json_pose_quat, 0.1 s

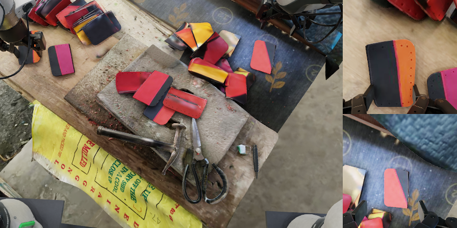R 579 -307 123, 0 0 -100, -20 -98 0, 84. L 514 442 12, -1 0 -100, 11 -99 -1, 65. Camera -1 1 876, 37 -2 -93, 5 -100 4
{"right": {"position": [0.579, -0.307, 0.123], "rotation": [0.000, 0.995, -0.100, -0.001], "gripper": 0.084}, "left": {"position": [0.514, 0.442, 0.012], "rotation": [0.002, -0.998, -0.055, 0.003], "gripper": 0.065}}

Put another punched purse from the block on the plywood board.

{"left": {"position": [0.515, 0.442, 0.012], "rotation": [0.003, -0.998, -0.055, 0.002], "gripper": 0.046}}
